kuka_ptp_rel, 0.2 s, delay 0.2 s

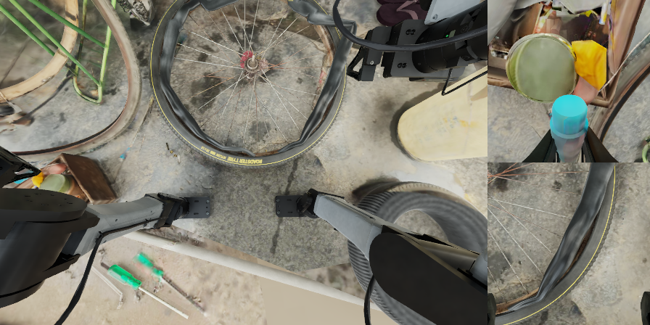R joints -13 78 98 -85 -6 -11, 274 -256 304, 45 0 -89, -2 -100 0, 98. L joints 67 90 88 -80 -4 -77, 107 491 199, -1 17 -99, 59 80 13, 19. Camera 55 1 561, 17 -1 -98, -1 -100 1

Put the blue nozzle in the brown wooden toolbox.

L: PTP_REL {A1 6.29, A2 8.03, A3 6.10, A4 -0.59, A5 -0.04, A6 9.37}
L: GRIP(4.8)
